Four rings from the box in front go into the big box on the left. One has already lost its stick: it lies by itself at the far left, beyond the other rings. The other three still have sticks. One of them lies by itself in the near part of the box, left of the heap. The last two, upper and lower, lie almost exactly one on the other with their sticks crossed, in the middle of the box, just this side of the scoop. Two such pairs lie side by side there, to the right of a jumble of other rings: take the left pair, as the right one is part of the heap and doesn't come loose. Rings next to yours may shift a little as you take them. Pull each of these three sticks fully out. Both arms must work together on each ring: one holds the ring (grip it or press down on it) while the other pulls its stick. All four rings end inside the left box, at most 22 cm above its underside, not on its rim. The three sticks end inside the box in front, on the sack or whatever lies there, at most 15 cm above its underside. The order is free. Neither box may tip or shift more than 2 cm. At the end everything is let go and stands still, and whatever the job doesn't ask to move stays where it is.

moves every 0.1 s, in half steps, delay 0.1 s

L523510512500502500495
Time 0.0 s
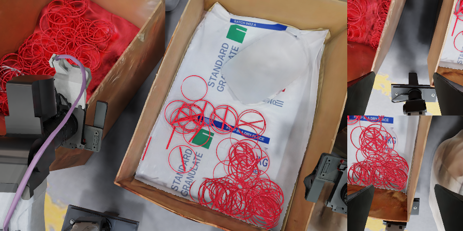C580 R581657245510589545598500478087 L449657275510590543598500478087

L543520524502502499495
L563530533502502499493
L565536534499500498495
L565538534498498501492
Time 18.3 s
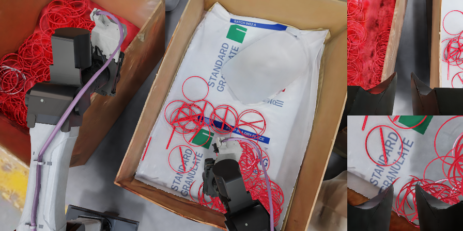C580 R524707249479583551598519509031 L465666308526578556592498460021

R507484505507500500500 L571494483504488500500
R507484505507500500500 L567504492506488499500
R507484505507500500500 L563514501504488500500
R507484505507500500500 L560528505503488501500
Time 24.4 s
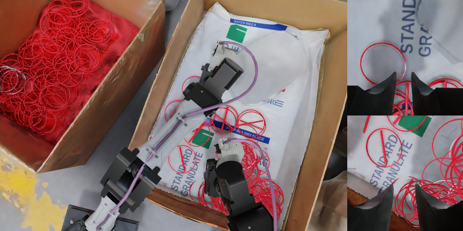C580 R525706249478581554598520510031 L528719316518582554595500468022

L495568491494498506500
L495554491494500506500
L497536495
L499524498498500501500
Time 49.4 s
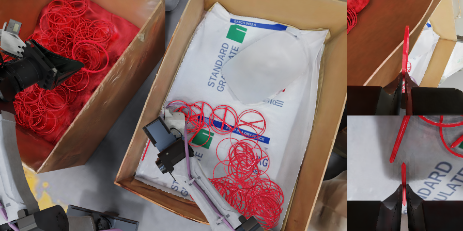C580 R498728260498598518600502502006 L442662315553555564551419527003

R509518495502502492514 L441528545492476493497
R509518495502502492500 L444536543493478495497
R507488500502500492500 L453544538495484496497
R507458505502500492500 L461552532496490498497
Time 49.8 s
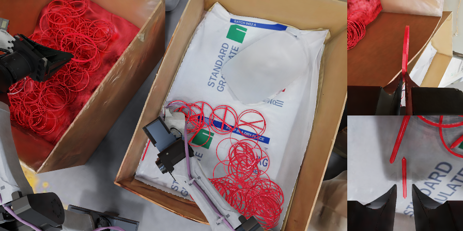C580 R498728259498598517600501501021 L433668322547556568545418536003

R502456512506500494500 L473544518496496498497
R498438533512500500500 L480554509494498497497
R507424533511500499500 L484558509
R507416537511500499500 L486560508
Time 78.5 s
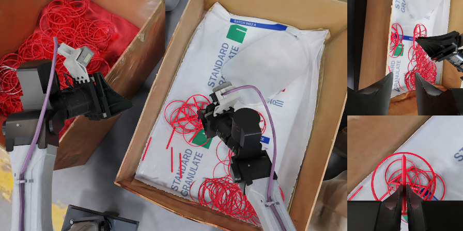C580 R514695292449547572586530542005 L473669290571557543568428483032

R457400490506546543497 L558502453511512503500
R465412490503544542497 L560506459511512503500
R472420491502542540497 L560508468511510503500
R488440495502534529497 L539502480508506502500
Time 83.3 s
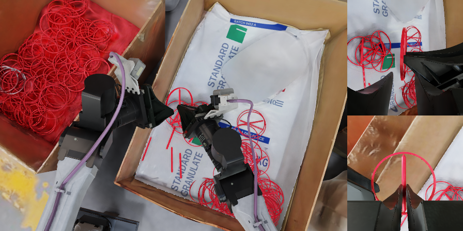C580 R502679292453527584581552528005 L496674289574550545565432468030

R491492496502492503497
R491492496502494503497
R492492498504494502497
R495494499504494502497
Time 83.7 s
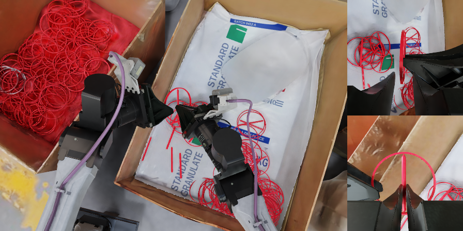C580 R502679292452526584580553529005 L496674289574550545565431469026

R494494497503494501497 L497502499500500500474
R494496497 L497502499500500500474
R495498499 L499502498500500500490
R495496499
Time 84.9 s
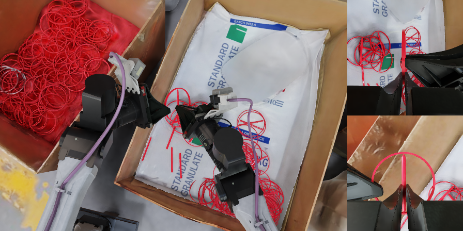C580 R503679291451528582579553529005 L496675289574550544565431469003

R548452468501498497497 L474480499
R543468462496496493497 L452466497
R535502457487494485497 L435450503503498498497
R532524456478494478497 L431426516512498493497
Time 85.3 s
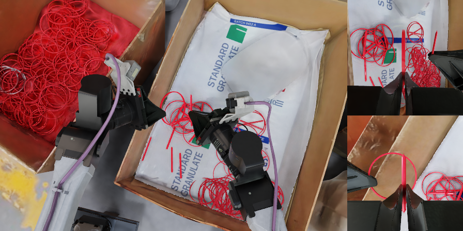C580 R511676287453535581581553524005 L491677288572554543567430475003

R528536456476494474497 L433422524512496489497
R526536460477496472497 L435428531509492483497
R520536463479496471497 L436438534503488482497
R515540466479498471497 L437448538498486480497
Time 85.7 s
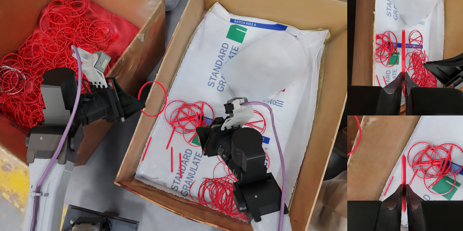C580 R516686277459560569588545514005 L477667293571549551566427479003

R507548468475498468497 L436458541494486481497
R498560469470498468497 L435462544493484479497
R490568471468498468497 L434464545490482478497
R490570471468500468497 L434466545486478480497
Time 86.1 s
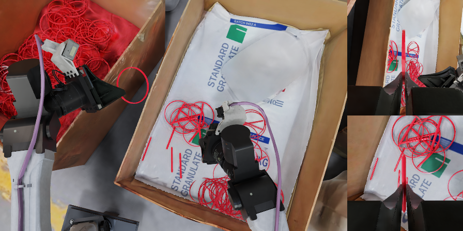C580 R517695270469577556594532508005 L466663300568546557562422490003

R486568471469500467497 L433470548484476479497
R484568472469502467497 L431474549484474479497
R483568470468504468497 L429480550482472480497
R483568470466504469497 L428482551479470480497
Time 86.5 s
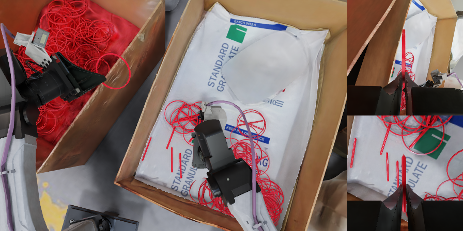C580 R514705263483591537599516505005 L454660307562546563556417506003

R484570472466504469497 L427488553479470480497
R483572475469504469497 L425494554480468481497
R486578480481504479497 L425510554478466482497
R488584484492504486497 L427522553477464483497
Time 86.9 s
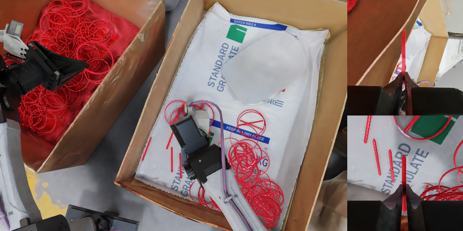C580 R511715259497598521600503503005 L445660314557547567547414521003

R495578487498504492497 L432538550481472488497
R506584474493502492497 L436548550487478494497
R512568472491502492497 L446560542494486497497
R512546472491502492497 L455568537496492500497
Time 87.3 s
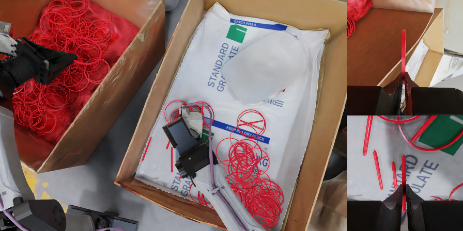C580 R509724260498597522600502502005 L436667321551550570539414534003

R510530478493500492518 L467582526496496500497
R509526479493500492518 L473600518491496500497
R509528479493500492513 L477608513489498501497
R509526479494500494500 L479608512492498502497
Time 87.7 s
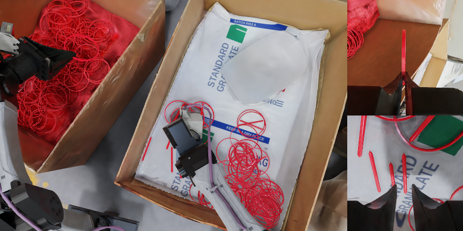C580 R509725259499598522600501501021 L432677326549550571539414534003

R507498484494500494500 L481604511492498502497
R507468489494500494500 L482604508492498502497
R504464495495500496500 L484580504492498502497
R500444516 L486572503492500502497
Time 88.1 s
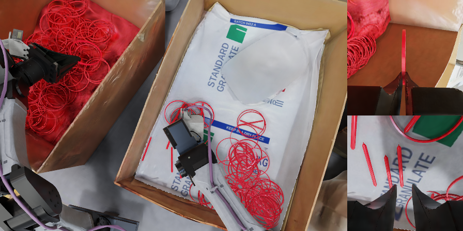C580 R510722258501598518600499501022 L431692328548552570540415535003

R509432516 L487568505494500501497
R511422519 L488574507
R531426526514494501500 L489592504492500502497
R549434530523488503500 L487604505492498502497
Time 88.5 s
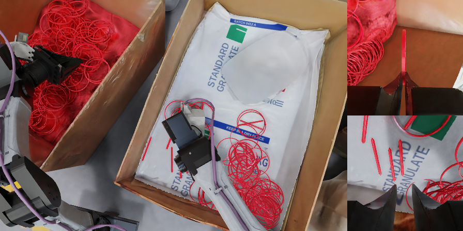C580 R511713260501599517600498500022 L430698329548552571541416535003

R567438524527484503500 L488610507492500502497
R575444519528482500500 L490612506490500503497
R576448505524480498500 L491608505490500503497
R571450496520478495500 L491602505492500502497
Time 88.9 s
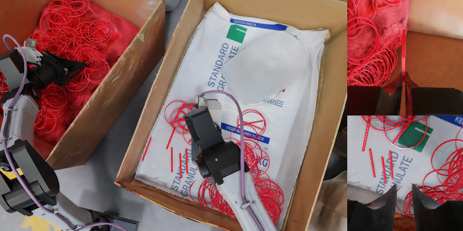C580 R521700266496594534600502505022 L428714332546554570543417536003

R551464492514482497500 L494580501494500501497
R542458490515482498500 L496570498494500501497
R539452487515480498500 L495562499494500501497
R545442486518480499500 L495566499494500501497
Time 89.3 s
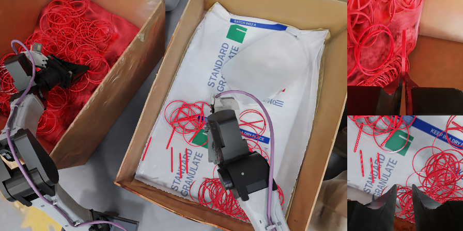C580 R528692267495590543599501511022 L428722333545555570543417536003

R545436486519480501500 L496556498494500501497
R540438486519482501500 L497542495494500501497
R523462487512484500500 L497528495496500500530
R507482489505488501500 L497524495496502500530
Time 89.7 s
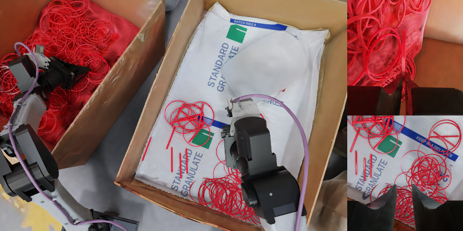C580 R536682267492585552599499516022 L427726333545556570543418537007

R500494491501490502500 L499526494496502500521
R498498492500494500500 L499524494
R499498494 L499524494
R499498494 L499524494
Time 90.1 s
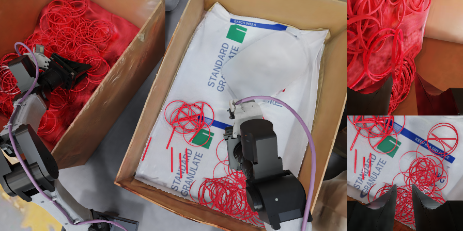C580 R537680267490584553598499519022 L427726333545555570544418537032

R499498494 L499524494
R499498494 L499524494
R499498494 L500522496
R499498494 L491498484
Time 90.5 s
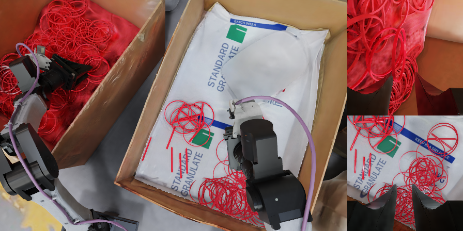C580 R537680267490584553598499519022 L427729332545557569544419538032

R499498494 L482472473
R499498494 L475442468
R499500494 L468410468507500500500
R500502496 L473402485514500504500
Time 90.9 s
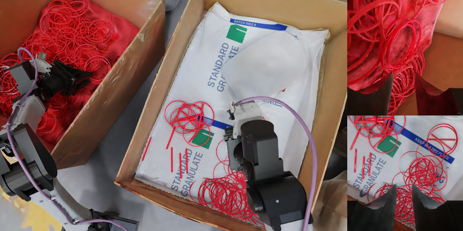C580 R537680266490584553598499520022 L425729326546561564542421545032

R500504496 L486396499518502503500
R498506497 L495406503514504504500
R498504497 L496408505513502502500
R499504498 L492404514516502504500
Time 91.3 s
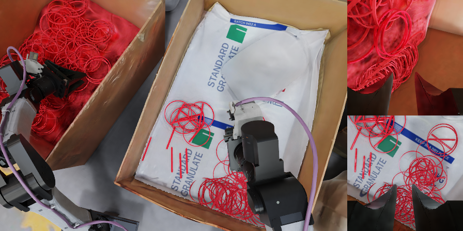C580 R537680266490584553598499521022 L425722324546562564542421545032

R501504497 L490404519519502505500
R501504497 L490410519518502503500
R499504498 L491418517516502504500
R499504498 L492422514515502503500
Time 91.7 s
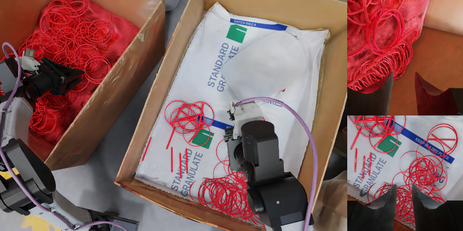C580 R537680266490584553598499521022 L424717325546561564543421545032

R499504498 L492420514518502503500
R499504498 L492418514518502503500
R499504498 L492416514518500503500
R499504498 L492420514518500503500
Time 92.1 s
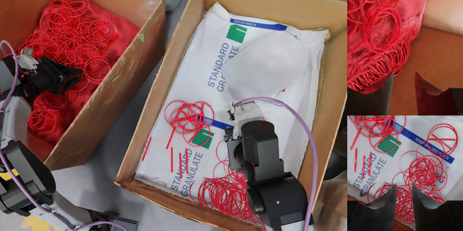C580 R537680266490584553598499521022 L424715325546561564543421545032

R499504498 L494426513515500503500
R501504497 L493434511515500503500
R501504497 L493436511515500503500
R501504497 L493438511515500503500
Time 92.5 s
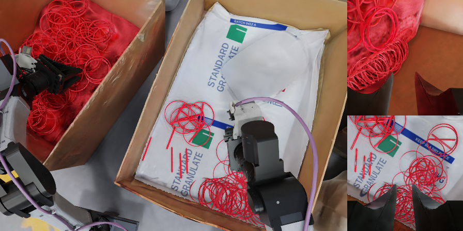C580 R537680266490584553598499521022 L424713325546561565543421544032

R501504497 L493438511515500503500
R501504497 L493438511515500503500
R501504497 L493438511515500503500
R501504497 L493438511515502503500
R501504497 L493444511513500502500
R501504497 L495464507509500500500
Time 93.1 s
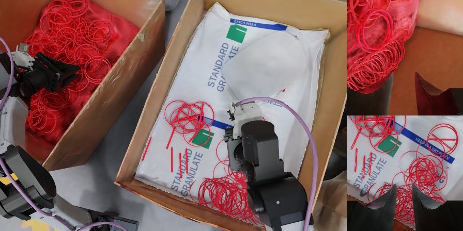C580 R537680266490584553598499521022 L424707326545558567544420540032

R501504497 L497484502
L498490501
L497490502
L497490502
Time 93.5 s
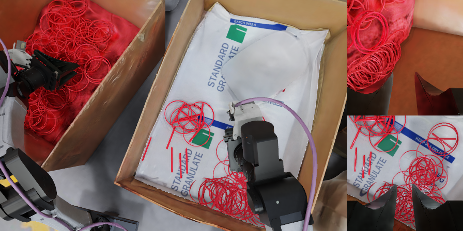C580 R537680266490584553598499521022 L424706326545558568544419539032

L497490502
L497492502
L497492502
L497492502
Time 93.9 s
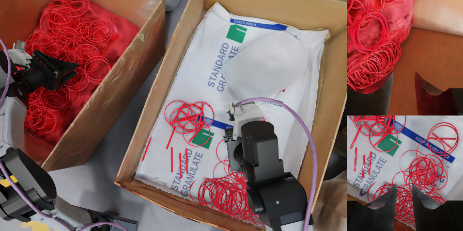C580 R537680266490584553598499521022 L424706326546558568544419539032

L498492501
L497492502
L497492502
L497492502
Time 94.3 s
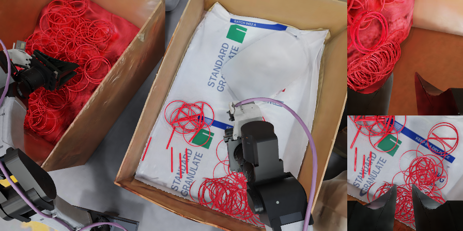C580 R537680266490584553598499521022 L424706326546558568544419539032

L497492502
L498492501
L498492501
L498494501
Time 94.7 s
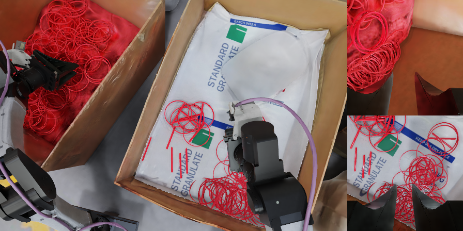C580 R537680266490584553598499521022 L424706326546557568544419539032

L498494501
L498494501
L499494503
L499494503
L499494503
L501494502
L500496500
L500496500
L500496500
L500496500
L500496500
done
